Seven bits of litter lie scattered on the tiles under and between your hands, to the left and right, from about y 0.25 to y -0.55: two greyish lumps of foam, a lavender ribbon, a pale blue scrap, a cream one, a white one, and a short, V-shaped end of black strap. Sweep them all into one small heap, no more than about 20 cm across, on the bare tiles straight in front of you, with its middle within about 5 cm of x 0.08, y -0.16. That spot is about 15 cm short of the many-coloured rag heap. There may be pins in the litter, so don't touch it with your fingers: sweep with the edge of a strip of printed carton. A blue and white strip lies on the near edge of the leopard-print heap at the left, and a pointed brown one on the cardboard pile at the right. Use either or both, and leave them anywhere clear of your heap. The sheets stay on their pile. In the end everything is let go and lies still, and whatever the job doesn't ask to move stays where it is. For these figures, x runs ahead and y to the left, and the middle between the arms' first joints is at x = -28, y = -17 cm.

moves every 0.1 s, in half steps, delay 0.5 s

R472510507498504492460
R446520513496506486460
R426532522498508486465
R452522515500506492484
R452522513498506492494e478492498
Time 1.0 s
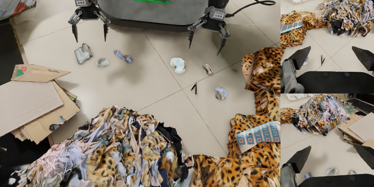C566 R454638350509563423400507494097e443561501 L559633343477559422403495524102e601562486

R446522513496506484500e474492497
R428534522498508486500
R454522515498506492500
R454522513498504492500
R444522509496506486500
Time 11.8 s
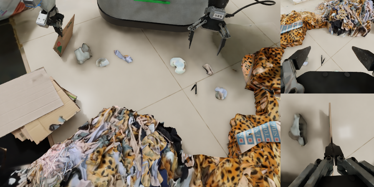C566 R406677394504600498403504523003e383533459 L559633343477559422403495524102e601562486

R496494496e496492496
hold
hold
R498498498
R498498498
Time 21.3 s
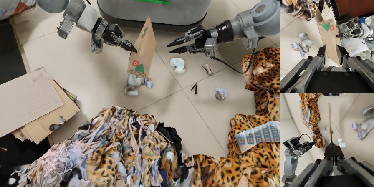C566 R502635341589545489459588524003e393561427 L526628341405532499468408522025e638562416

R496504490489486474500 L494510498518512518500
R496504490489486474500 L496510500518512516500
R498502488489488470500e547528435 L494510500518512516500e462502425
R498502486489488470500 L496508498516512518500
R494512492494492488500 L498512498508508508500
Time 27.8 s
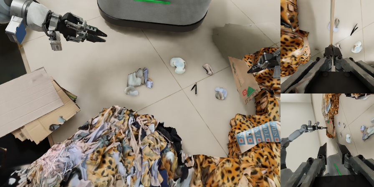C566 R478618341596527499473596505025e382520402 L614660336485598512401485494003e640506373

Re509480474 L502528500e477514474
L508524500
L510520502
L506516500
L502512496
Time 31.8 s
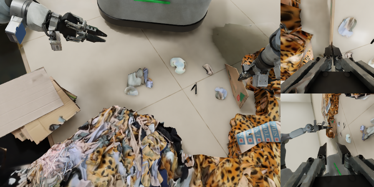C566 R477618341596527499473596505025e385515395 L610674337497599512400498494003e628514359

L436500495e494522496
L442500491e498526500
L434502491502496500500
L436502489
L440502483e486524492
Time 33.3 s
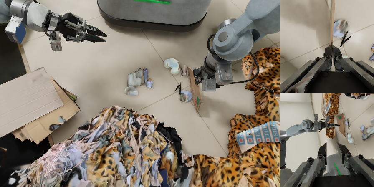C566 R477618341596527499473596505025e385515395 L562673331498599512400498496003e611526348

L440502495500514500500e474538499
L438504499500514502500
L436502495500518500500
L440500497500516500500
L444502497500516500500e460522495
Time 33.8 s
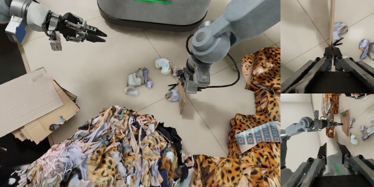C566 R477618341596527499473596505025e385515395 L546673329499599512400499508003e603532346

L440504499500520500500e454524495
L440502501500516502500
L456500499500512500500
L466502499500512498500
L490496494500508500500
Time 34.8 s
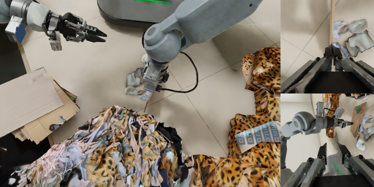C566 R477618341596527499473596505025e385515395 L517673330501599513406497534003e586539342

L532464505498482500500
L506488504
L494498502e504508504
Le506508504
hold
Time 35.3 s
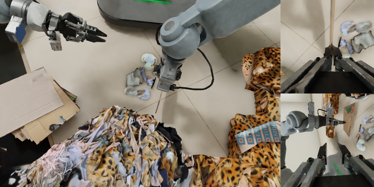C566 R477618341596527499473596505025e385515395 L531662326500599512402498519003e595533343

hold
hold
hold
hold
L498500520500484500500
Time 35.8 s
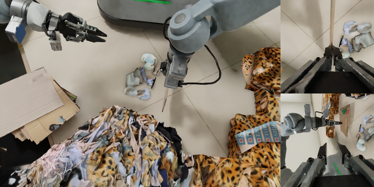C566 R477618341596527499473596505025e385515395 L532660327500599512402498518003e601532345

L497500542500470500500
L493500558502466502500
L491498560502466502500e543548537
L493498556502466502500e545560545
L485500562502464504500
L487498558500466502500
L489498560502466502500e529550541
L491500558502466500500e531558551
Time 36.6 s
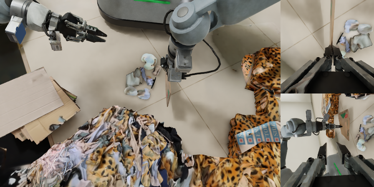C566 R477618341596527499473596505025e385515395 L533660335498599511400499494003e605536348

L489502560502464502500
L487498558502466502500
L491498558502466502500e521544550
L489500556500464502500e521552558
L491502562502464502500
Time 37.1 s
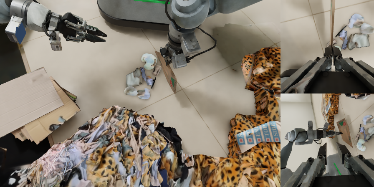C566 R477618341596527499473596505025e385515395 L532660351494599509409498458003e615548359

L489500560502466502500
L491500556500464502500e513548562
L491502556500464502500e514554576
L491502564504464502500
L491504558502466502500
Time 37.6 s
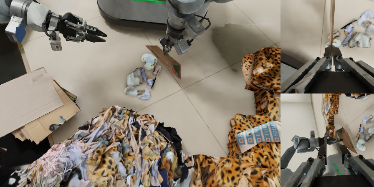C566 R477618341596527499473596505025e385515395 L532661365490599507428498430003e619560372

L491506558502464502500
L489512568506460504500
L489518560506460504500
L495536538504476502500e457534631
L498552518504492500500e464520581
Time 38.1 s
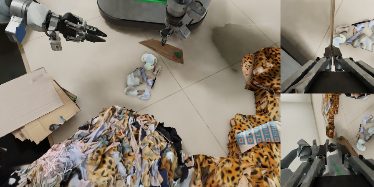C566 R477618341596527499473596505025e385515395 L531662378489599501453496412003e619573396

L504548504
L504536502
L502520478e476512521
L503510454e468516511
L507502434500494500500
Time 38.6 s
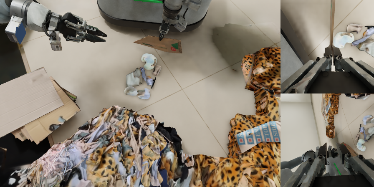C566 R477618341596527499473596505025e385515395 L530670387487599501472497404003e613586427

L512502426498492500500
L511500436
L507500440
L505500432e473512471
L507500434e477510472
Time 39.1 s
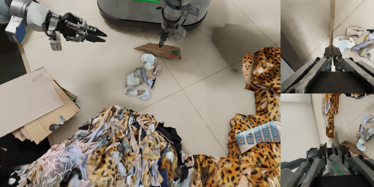C566 R477618341596527499473596505025e385515395 L530674381488599502473499404003e607589430

L499500438500500500500
L493500434500506500500
L493500434498506500500
L493500454500506500500
L489500462500508500500
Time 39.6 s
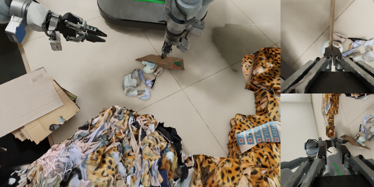C566 R477618341596527499473596505025e385515395 L532674363487599501474498403003e603591421

L496494486e513490466
L504488512e530486481
L517460536
L513430550
L505450532
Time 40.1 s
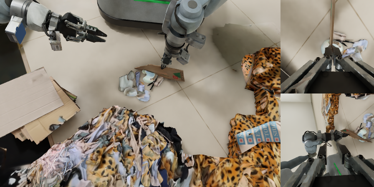C566 R477618341596527499473596505025e385515395 L530674351487599501469497405003e601591413

L494482508
hold
hold
hold
L502500514500516500500
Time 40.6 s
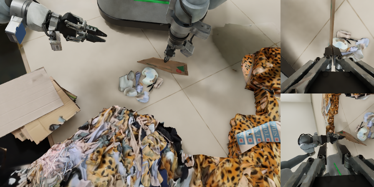C566 R477618341596527499473596505025e385515395 L533664358487599502468497405003e607588412

L505500526500532500500
L502512522500540500500
L500522512500540500500e525478455
L502530506500538498500e523476446
L508532498498540498500
L502530500500524500500
L506528498
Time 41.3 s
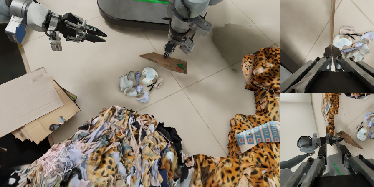C566 R477618341596527499473596505025e385515395 L533665361488599504450497413003e610586410

L488518486500508498500e491494460
L471508475500518500500e481492440
L463500455498526500500
L461502453500528500500
L467500465500522500500
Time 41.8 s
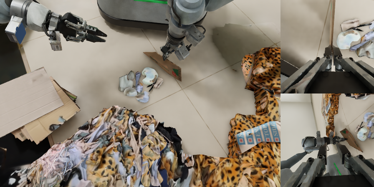C566 R477618341596527499473596505025e385515395 L534673361489599507431497428003e612583401

L479500472498516498500e481486448
L500496494500510498500e507478460
L516488502
L536460517
L543432527
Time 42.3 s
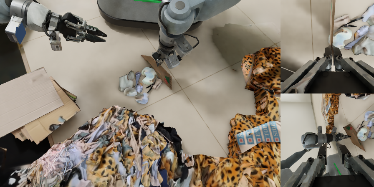C566 R477618341596527499473596505025e385515395 L524674353491599509417497444003e607582391

L522450516e544468493
L500482504e518482488
hold
hold
hold
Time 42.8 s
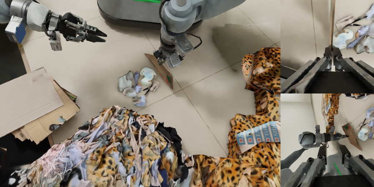C566 R477618341596527499473596505025e385515395 L530667355493599510415499447003e610578386

hold
L530498495496500508500
L558496493492502516500
L576498494492504516500
L566498495492506518500
L570504493492504520500
L572506490492504518500
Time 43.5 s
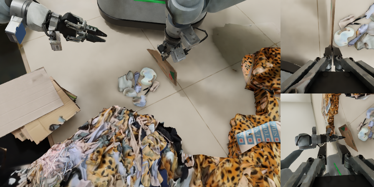C566 R477618341596527499473596505025e385515395 L531664355488599508415494447003e618572388

L572510490492504516500
L570514487492504518500
L572518488492502516500
L574522486492502516500
L572524488490506520500
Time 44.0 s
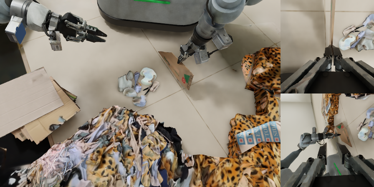C566 R477618341596527499473596505025e385515395 L551665351469595500416473453003e638557399

L560522491494502514500
L558526495494502514500
L550524489489506524500
L566536493491504524500
L560540495491504524500
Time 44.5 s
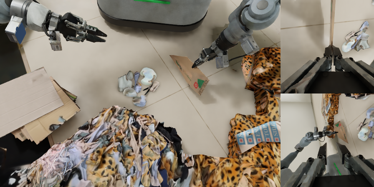C566 R477618341596527499473596505025e385515395 L566668347452588493421454460003e647546406

L546540497491504524500
L540540499491504524500
L532538499491504524500
L526538499491504524500
L520528498494500512500
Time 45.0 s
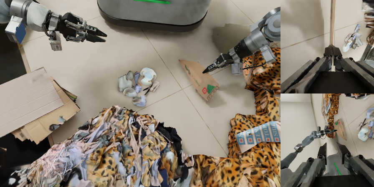C566 R477618341596527499473596505025e385515395 L575673344434574488431434470003e647546408

L518522496e492506480
L508506496500500498514e500492480
L504504504502502498512
L520510504500500500518
L532516507500500500511
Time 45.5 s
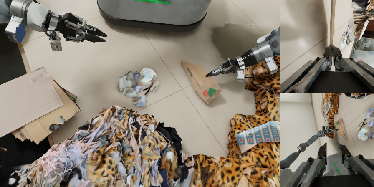C566 R477618341596527499473596505025e385515395 L580681344419557486446418479003e641556405

L546510509502500498513
L552494509500500498508
L550468507500498498515
L544450509500498498512
L524440507502500500507e534438503
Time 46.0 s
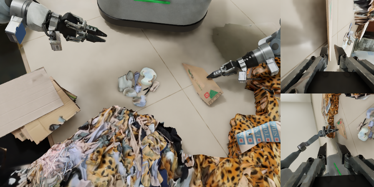C566 R477618341596527499473596505025e385515395 L585682344419557486446418479023e641556403

L508438506e530438501
L498462506
L494488506
L494500506
L498502502
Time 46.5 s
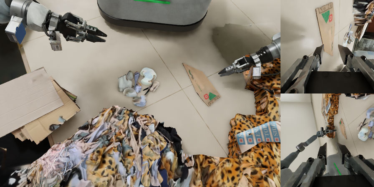C566 R477618341596527499473596505025e385515395 L595673345420558485445419478039e644550405

hold
hold
hold
hold
hold
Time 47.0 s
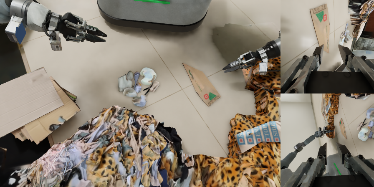C566 R477618341596527499473596505025e385515395 L595668346420558486446419479039e647544405

hold
hold
hold
hold
hold
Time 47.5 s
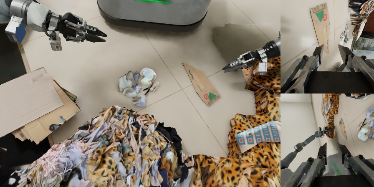C566 R477618341596527499473596505025e385515395 L595669346420558486446419478039e647544405

hold
hold
hold
hold
hold
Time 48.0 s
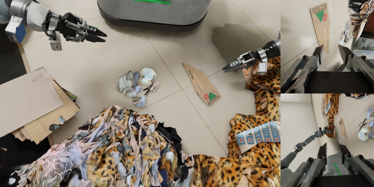C566 R477618341596527499473596505025e385515394 L595669346420558486446419478039e647544405

done
